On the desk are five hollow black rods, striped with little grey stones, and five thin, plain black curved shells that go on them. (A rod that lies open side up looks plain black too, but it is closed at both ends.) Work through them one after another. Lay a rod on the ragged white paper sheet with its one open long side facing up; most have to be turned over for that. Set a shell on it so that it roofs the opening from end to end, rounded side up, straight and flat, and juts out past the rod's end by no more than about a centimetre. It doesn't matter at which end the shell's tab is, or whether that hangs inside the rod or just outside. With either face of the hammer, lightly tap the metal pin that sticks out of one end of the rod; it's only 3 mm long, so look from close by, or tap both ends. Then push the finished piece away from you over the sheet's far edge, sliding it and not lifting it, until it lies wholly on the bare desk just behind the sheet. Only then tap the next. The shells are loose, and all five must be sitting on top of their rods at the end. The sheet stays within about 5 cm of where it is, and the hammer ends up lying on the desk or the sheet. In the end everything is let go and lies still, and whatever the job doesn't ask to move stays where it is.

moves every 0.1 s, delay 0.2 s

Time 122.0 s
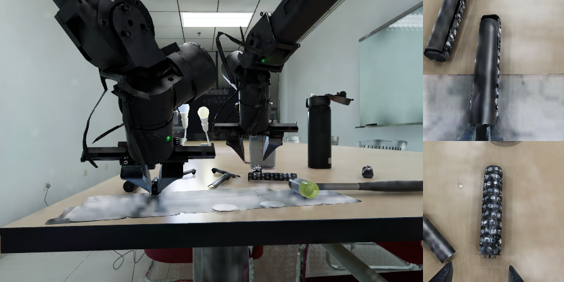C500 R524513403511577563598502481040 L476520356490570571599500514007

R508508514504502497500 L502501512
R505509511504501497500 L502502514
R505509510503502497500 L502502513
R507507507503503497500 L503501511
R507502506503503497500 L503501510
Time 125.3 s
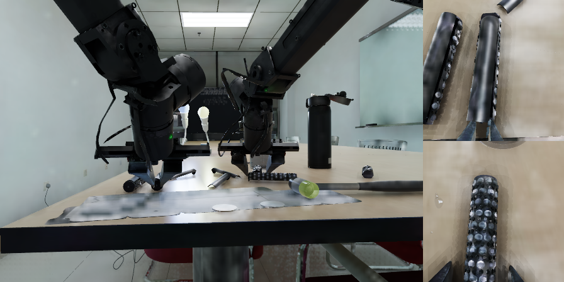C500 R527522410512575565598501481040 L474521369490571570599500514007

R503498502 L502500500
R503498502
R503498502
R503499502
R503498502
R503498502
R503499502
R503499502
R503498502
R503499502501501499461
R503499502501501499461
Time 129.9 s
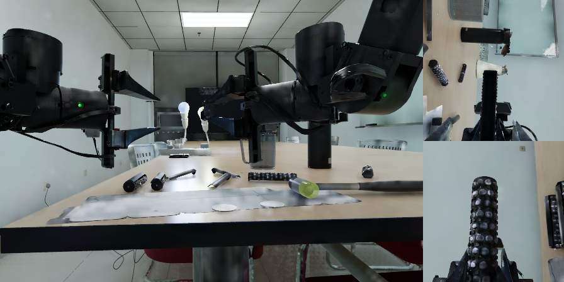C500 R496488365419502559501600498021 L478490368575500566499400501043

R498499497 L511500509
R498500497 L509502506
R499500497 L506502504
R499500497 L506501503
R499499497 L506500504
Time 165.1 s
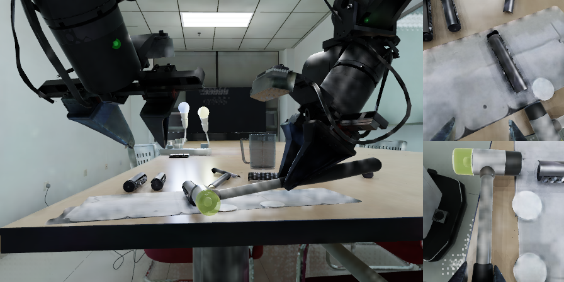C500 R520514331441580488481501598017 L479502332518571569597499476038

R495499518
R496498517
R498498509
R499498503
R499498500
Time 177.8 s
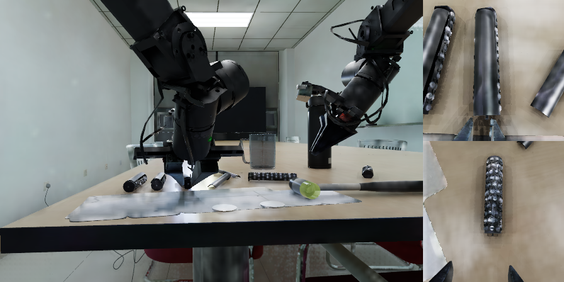C500 R548509383441580515527502596040 L487520369487571569598500518011

R476520516502501496500 L495474494501501486500
R485521514502502496500 L495482496501502481500
R490522513503502497500 L494484500502502479500
R498518510503502497500 L497485500503503477506
R503515508502502497500 L498484500503503477506
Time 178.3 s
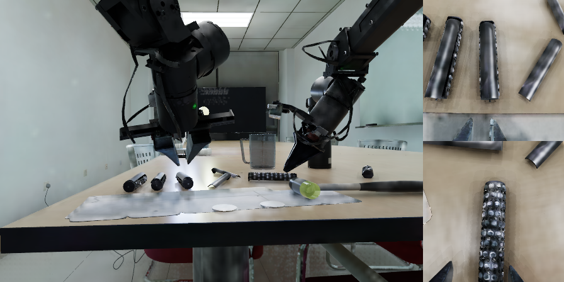C500 R536518387442581513525502597040 L485510366504571570596479516011

R504509507502502497500 L498483501503503477507
R503505506502501497500 L498484500503503477505
R504503506502501497500 L498484500503504477506
R504503506502501497500 L498483500503504476500
R503503506502501497500 L497482500503504476506
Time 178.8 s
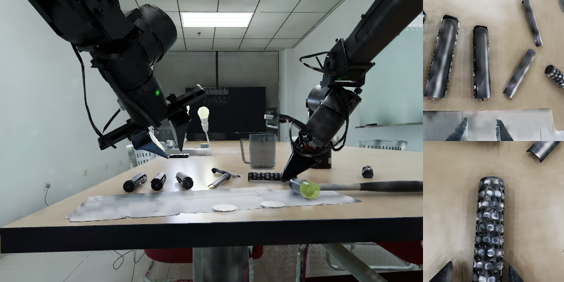C500 R536521388443581513526502597040 L482506365530564570584447513022

R503503505502501497500 L498482500503504476500
R504502505502501497500 L498481499504504477506
R504502505502501497500 L498481499504503477500
R503502505502501497500 L497480499503503476506
R504502505502501497500 L497480499503504476500
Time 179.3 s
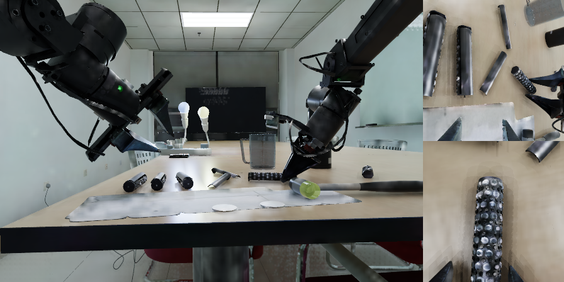C500 R536521388443581513526502597040 L479502365553548570561421509030

R504502505502501497500 L496480499504504476506
R503502505502501497500 L497480499504504477500
R504502505502501497500 L496481499503504477506
R504502505502501497500 L497483498503504479500
R504502505502501497500 L498486498503504485500
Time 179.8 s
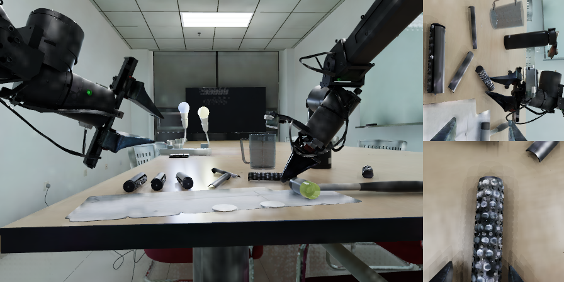C500 R536521388443581513526503597040 L475496365568525569530405505039

R503502505503501497500 L499487498503503487500
R503502505503501497500 L498488498502503487500
R502501505502501498500 L497489498502503486500
R502499505 L498490498502502490500
R502499504 L499491498502502491500
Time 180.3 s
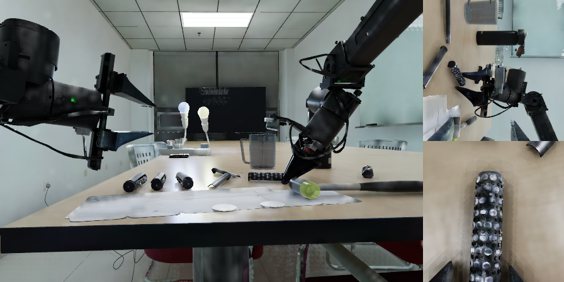C500 R537522388444581514526502597040 L474492364573510568511401503041

R502500503 L498491498502502491500
R502500503 L499494498501502494500
R502500503 L500494499501502497500
R502500503 L501497499
R501500503 L501497499
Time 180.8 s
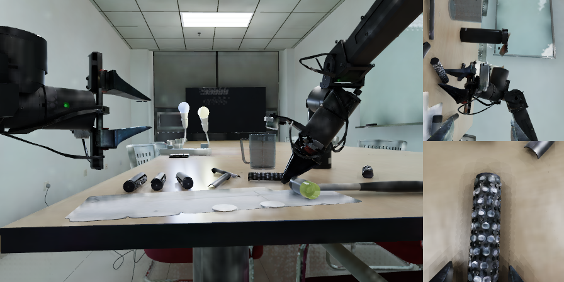C500 R537522388444582514526501597040 L473490364575500566499400502041

R501499503 L501497500
R501499503 L501497500
R501499503 L501497500
R501499503 L501497499
R501499503 L501497499
R501499503 L501498500
R501499503 L501498500
R501499503 L501498500
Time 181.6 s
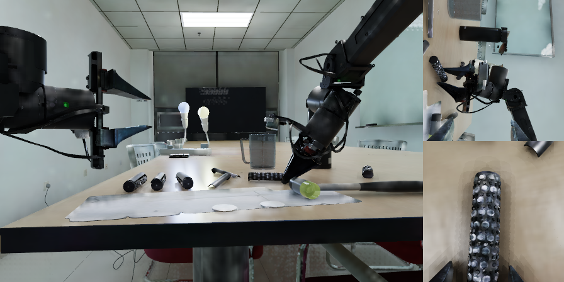C500 R537522388444582514526501596040 L473490364575500566498400502041

R500499502 L500497499
L500498500
L500498500
L500498500
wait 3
R500500500500500500461
R500500500500500500461
R500500500500500500475
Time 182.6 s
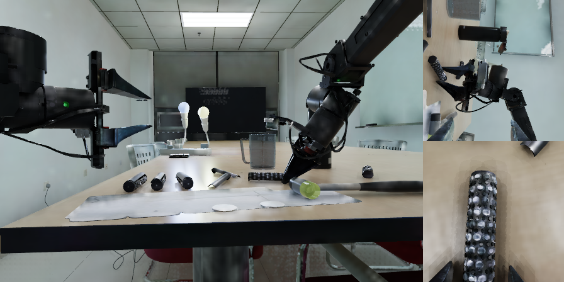C500 R537522389445582515527500596026 L473490364575500566498400501041

R500500500500500500481
R500500500500500500481
R500500500500500500481
R500491500 L501500500
R500482500 L502500501
R497473496498502503490 L503500502
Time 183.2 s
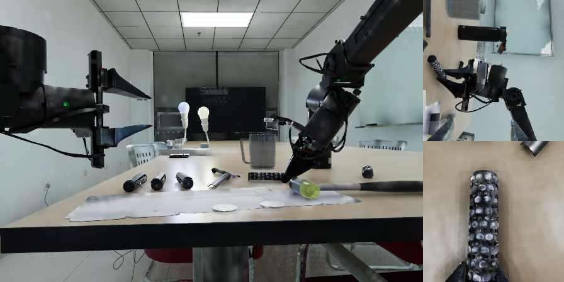C500 R537521389445582515527500596021 L473489364575499566498400501041

R495469493495503505490 L504501503
R489473490491506510490 L505501503
R484481487488508513490 L505502503
R482489485486509515490 L505502504
R481490486486510516490 L504503504
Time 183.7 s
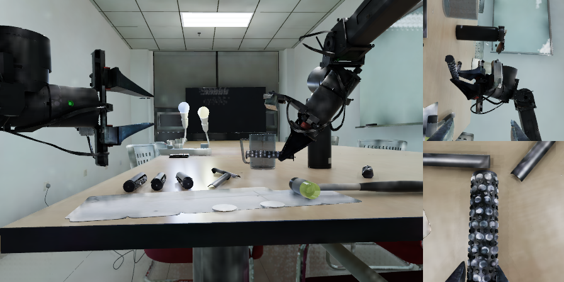C500 R534510388439578514533509594021 L475488365576498565498400500041

R481487488488510516490 L504503504
R481486490488510516490 L505504504
R481486490488510517490 L505504504
R481487490488510517490 L505503504
R482486490488510517490 L504503504
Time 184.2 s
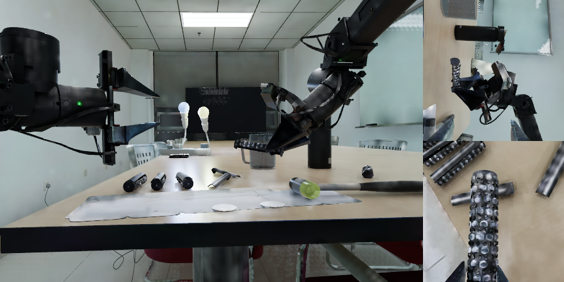C500 R527507383427567511543533584021 L476488367576498565498400500041

R482485491488510516490 L505503504
R482485491488510516490 L505504504
R482486491488510517490 L505504504
R482486491488510517490 L505503504
R482485492489510517490 L505503504
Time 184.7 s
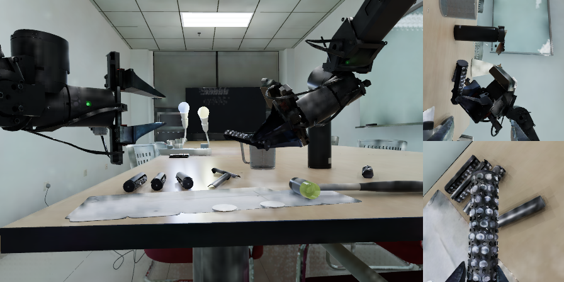C500 R520503378415551513546559567021 L479488368576498565498400500041

R482484492489510516490 L504503504
R483484492489510516490 L504504504
R483484492489510516490 L505503504
R484484493489510516490 L505503503
R484484493489510516490 L505503503
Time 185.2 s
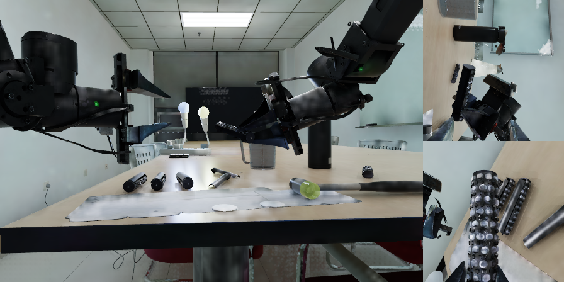C500 R511498372408532522539582543021 L481488370576498565498400500041

R485485494489510516490 L505504504
R485485494489511516490 L505504504
R485484494489511515490 L505503504
R485484494490512515490 L505503504
R487486495491511514490 L504503504
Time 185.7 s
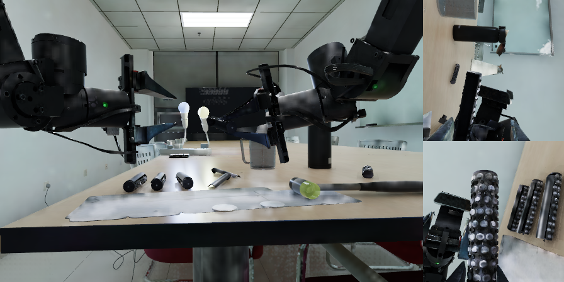C500 R503494368407516532523595520021 L483488371576498565498400500041

R493489497494508510490 L503504503
R495490498495507509490 L503503502
R495491498496507508490 L503503502
R494492498496506507490 L502503502
R496492499497505507490 L502503502
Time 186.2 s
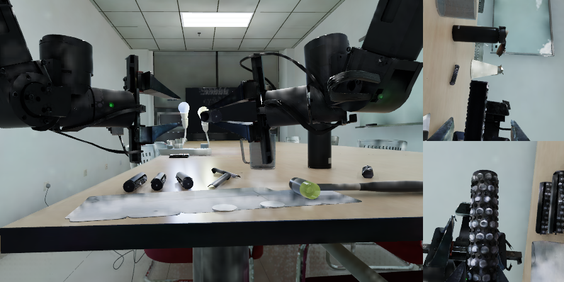C500 R498491365409507541510599506021 L485488372576498565498400500041

R499493500499504505490 L502504502
R498494499499504505490 L503504502
R497495498498505505490 L504503503
R497495499499504504490 L503503502
R500495501500502502490 L502503502
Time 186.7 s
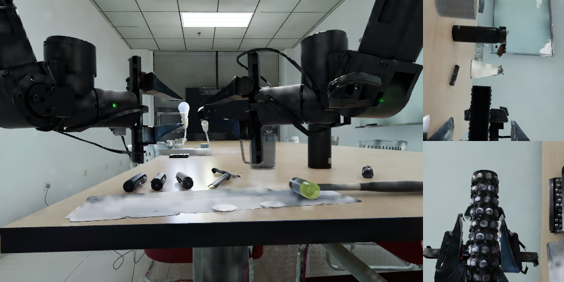C500 R496489364411502546502600499021 L486489373576499565498400501041

R502496502 L502503502
R502497502 L501503502
R502497502 L501504501
R502497502 L500504501
R502497502 L500503501
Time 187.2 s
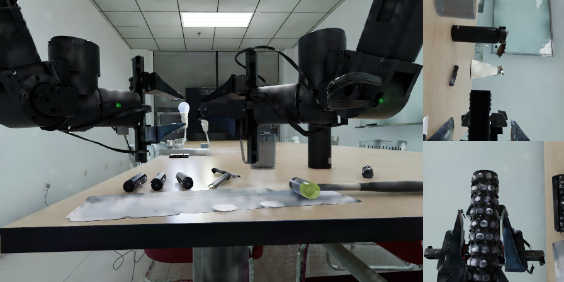C500 R495489363412501547500600498021 L487489374576499565498400501041

R502498502 L500502501
R502498501 L500502501
R502498501 L500503500
R501498501 L500503500
R501498501 L500502500
R501498501 L500502500
R501498501 L500503500
R501498501 L500503500
R501498501 L500502500
R501498501 L500502500
L500503500
L500503500
L500502500
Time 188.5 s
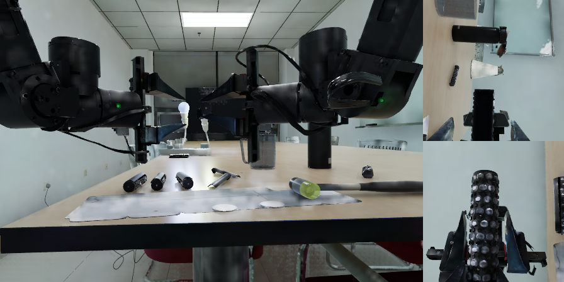C500 R496488364412501548500600498021 L487489374576499565498400501041

L500502500
L505502500
L509502500
L513502500500499500500
L513503501
L512502500
L509500500
L507501501
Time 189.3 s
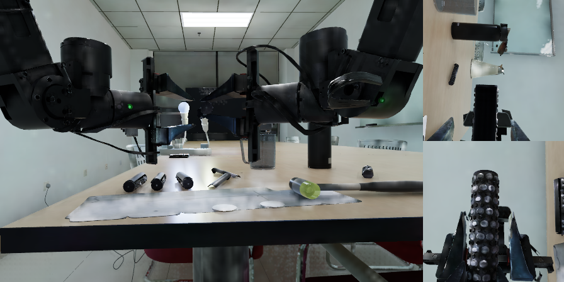C500 R496488364412501548500600499021 L492489373576498565497400500041

L507502501499498501500
L508503501
L508503500
L505503501
L502503501
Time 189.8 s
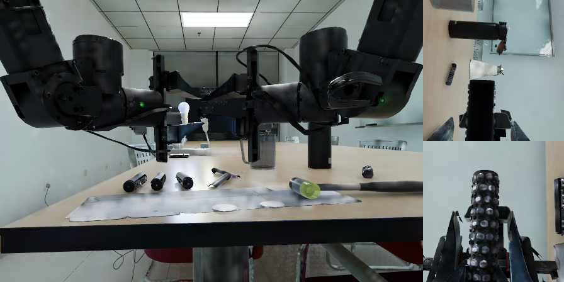C500 R496488364412501548500600499021 L496488373575498566497400500041

L500503501
L500503501
L500503501
L500503501
L500503500
L500503500
L501502500
L501502500
L500502500
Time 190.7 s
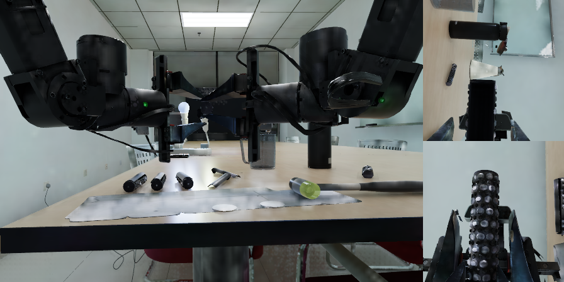C500 R496488364412501548500600499020 L496489373575499566498400501041

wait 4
L500501500499500500460
L500501500499500500460
L500500500500500500473
L500501500500500500481
L500501500500500500481
L500500500500500500481
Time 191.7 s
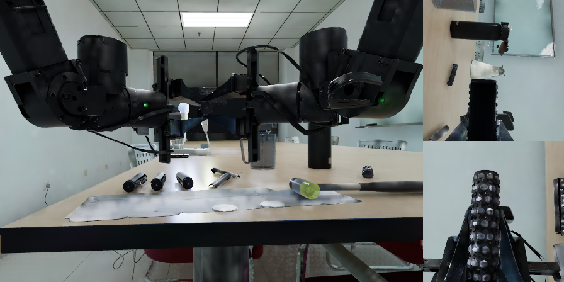C500 R496488364412501548500600499020 L496489373575499566498400501020

R500500500500500500523
R500500499500500500523
R500500499500500500519
hold
R500502500
R500502500
R500502500
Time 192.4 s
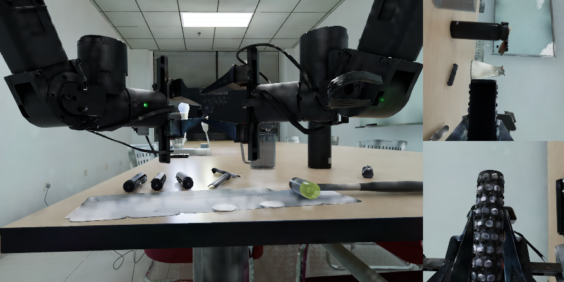C500 R496487364412500548500600500043 L496489373575499566498400501020

R508503495
R517503490
R527503488500501497500 L501501499499500502490
R533503488500501495500 L501503499499500504490
R522504492499500495500 L501501499500499503490
R517509498498502490500 L502501497500499508490
R517512502497503484500 L504503495499499514490
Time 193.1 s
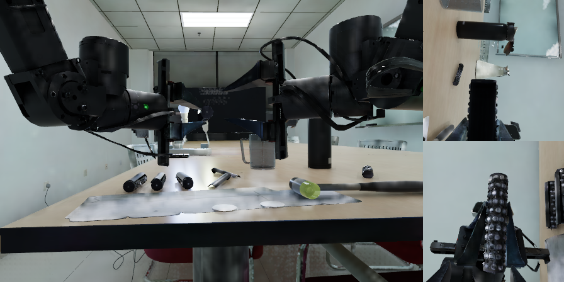C500 R506487360414503551503600500043 L496491373575503567501400503020

R521514507497505480500 L504508493497499519490
R522517510496506478500 L504511492497499521490
R522518511496507478500 L504513492497499522490
R521517509496507478500 L504513492497499522490
R522517509496506478500 L504512492496499523490
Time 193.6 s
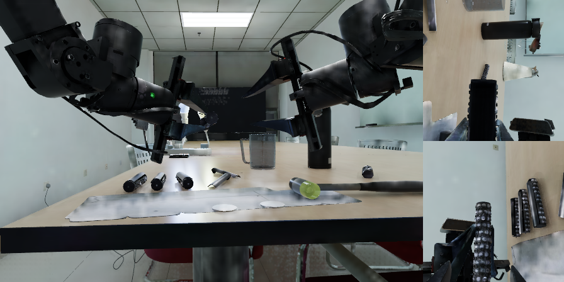C500 R517490364423528558531595496043 L498495370570526567529405507020

R523516509496506478500 L503512492496499523490
R523516509496506478500 L502512492497499523490
R523515509496507478500 L501513492497498523490
R523514509497507478500 L502512492497498523490
R524514509496507477500 L502512492496498522490
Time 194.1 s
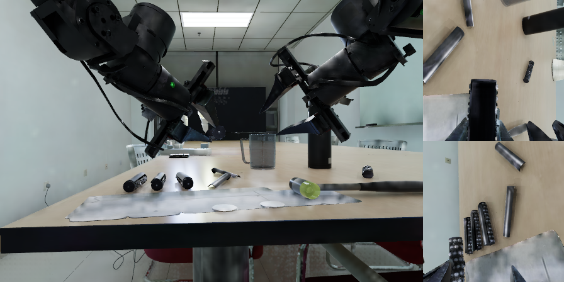C500 R526494368441550563558581489043 L500500367557550565558419511020

R523515508496506477496 L500515492496499523490
R523516508496506478500 L499515491495499523490
R523517508496506478500 L500514492496498523490
R523515508496507478500 L500514491496498523490
R523514508496507478500 L499515491496498524490
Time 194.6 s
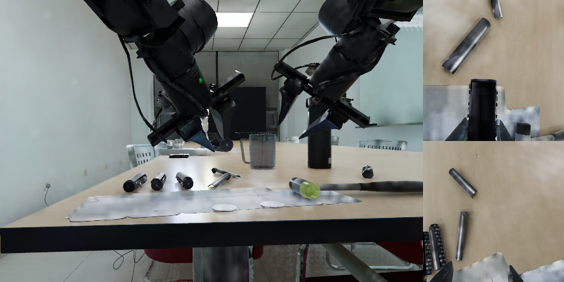C500 R537498374471569567581554480039 L502505363533570563583447515020

R523514508496507478500 L498514491496498524490
R524514508496507478500 L497517492497498521490
R523513507496507479500 L496519493497498518490
R516510504496505486500 L495513496498498512490
R512508502497504489500 L495510498499498506490
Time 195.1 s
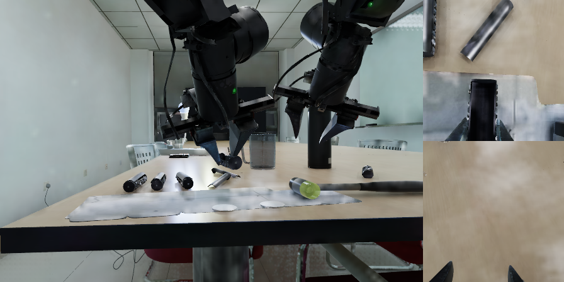C500 R548502379502575566592524469039 L504512359508580559596477518020

R511507502497503490500 L497509500500498503490
R510507502497503490500 L498511501
R509508500497503492500 L498510500
R507507500498502493500 L498508500
R506506500498502494500 L498506501
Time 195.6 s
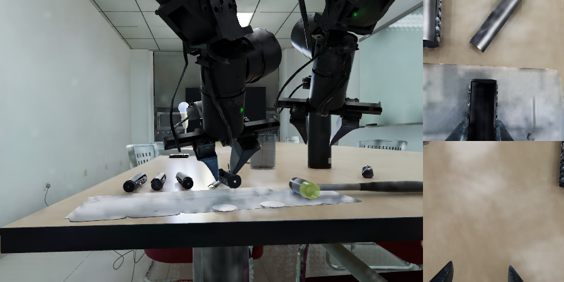C500 R552503381516575564593510465039 L503517359503582558597483518020

R506505501498502494500 L498506501
R507506501498502493500 L498506500
R508507500497502493500 L498507500
R505506499497502496500 L498504500
R503504498498501498500 L498501501
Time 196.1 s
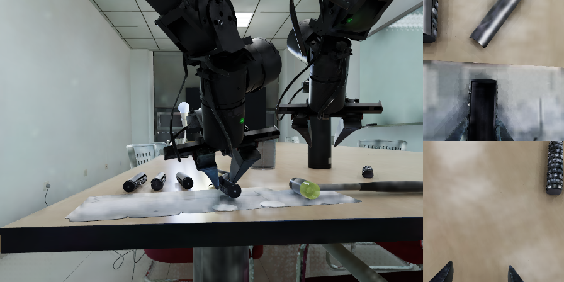C500 R555504382524574563593502463039 L503520359503582558597483518020

R502504497 L498499501
R502504497 L498499501
R502504498 L498500500
R501504498 L498500500
R501504498 L498499501
R502504498 L498499500
R502504498 L498500500
R501504498 L498500500
R501504498 L498500500
R501504498 L498499500
R501504498 L498500501
R501504498 L498500500
R501504498
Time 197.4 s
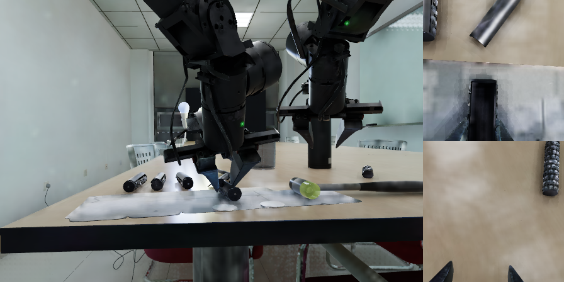C500 R555505383525574563593501462039 L503521359503581558597483518020

R501503498 L498499500
R501502498
R501502499
L499499500501500501517
L499499500500500501517
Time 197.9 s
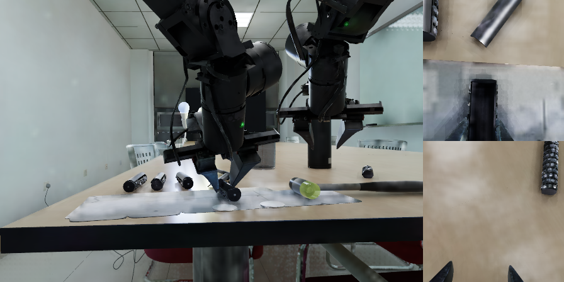C500 R555505382525574562593500462039 L503521359503581558597483519020

L500499500500500501514
hold
hold
hold
hold
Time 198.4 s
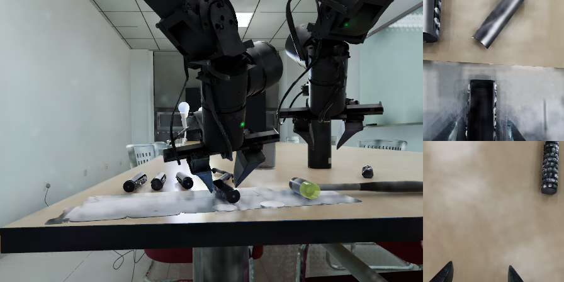C500 R555505382525574562593500462039 L503521359502581559597484519035

L499492500
L499484500
L491475495501502501500
L484467490503505501500
L487477492502504501500
R496500499 L482487490503505502500
